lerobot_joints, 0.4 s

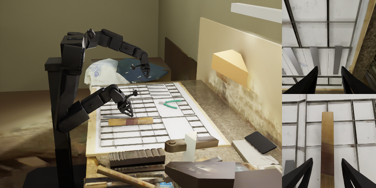R joints 11 -5 15 -128 15 -13 83, 302 -140 71, 57 -4 -82, -7 -100 0, 52. L joints 80 -60 -105 62 -83 0 59, 491 507 89, 13 -1 -99, 2 100 -1, 43. Camera 129 -1758 781, 13 93 -34, 99 -14 0
{"right_j1.pos": 11.4, "right_j2.pos": -4.6, "right_j3.pos": 15.5, "right_j4.pos": -128.0, "right_j5.pos": 15.4, "right_j6.pos": -12.7, "right_j7.pos": 83.5, "right_grip.pos": 52, "left_j1.pos": 79.6, "left_j2.pos": -60.4, "left_j3.pos": -104.6, "left_j4.pos": 62.2, "left_j5.pos": -82.8, "left_j6.pos": 0.2, "left_j7.pos": 58.9, "left_grip.pos": 43}

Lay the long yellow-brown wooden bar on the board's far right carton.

{"right_j1.pos": 13.2, "right_j2.pos": -3.2, "right_j3.pos": 15.8, "right_j4.pos": -123.7, "right_j5.pos": 13.5, "right_j6.pos": -14.6, "right_j7.pos": 79.4, "right_grip.pos": 52, "left_j1.pos": 79.6, "left_j2.pos": -60.4, "left_j3.pos": -104.6, "left_j4.pos": 62.2, "left_j5.pos": -82.8, "left_j6.pos": 0.2, "left_j7.pos": 58.9, "left_grip.pos": 44}
